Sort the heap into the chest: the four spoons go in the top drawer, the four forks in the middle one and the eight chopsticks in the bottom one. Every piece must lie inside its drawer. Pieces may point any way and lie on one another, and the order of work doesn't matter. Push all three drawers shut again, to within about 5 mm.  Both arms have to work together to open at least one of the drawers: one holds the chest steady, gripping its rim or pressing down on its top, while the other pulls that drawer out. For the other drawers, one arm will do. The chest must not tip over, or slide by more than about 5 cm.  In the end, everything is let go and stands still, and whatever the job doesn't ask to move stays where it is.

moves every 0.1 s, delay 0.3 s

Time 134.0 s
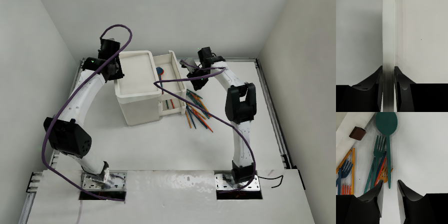C560 R543721415465589528559497581020 L443676398482571569597501524016

R506523493492500499500 L499507501
R506523493493500499500 L499507501
R506523493492500499500 L500507501
R506523493492500498500 L500507501
R506522494493500499500 L500507501
R506522494493500499500 L499507501
R505522493493500499500 L499507501
R505522493492499499500 L499507501
R505522493492499499500 L500507501
R505522494493500499500 L500507501
R505522493493500499500 L499507501
R505522493492500499500 L499507501
R505522493492500499500 L500507501
R505522494493500499500 L500507501
R505525494493499499500 L500507501
R506528495492499499500 L500507501
R506529496492499499500 L500507501
R506532496492499499500 L499507501
R506533498493499499500 L499507501
R506530498494499499500 L500507501
R506530499494499499500 L500507501
R507532498493499499500 L500507501
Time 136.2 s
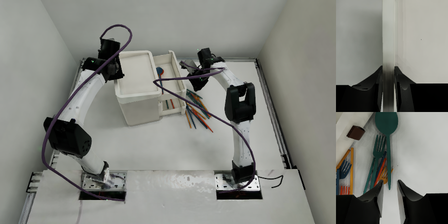C560 R543723415466590527559498581020 L443676398482571569597501524016

R507534497492499499500 L500507501
R508535497492500499500 L500507501
R507533498493500499500 L500507501
R507530499494499500500 L500507501
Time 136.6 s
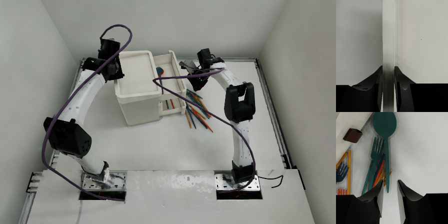C560 R543724416466590528559497581020 L443676398482571569597501524016

R506530498494499500500 L500507501
R507532497494499500500 L499507501
R506532496493499499500 L499507501
R506535494492499499500 L500507501
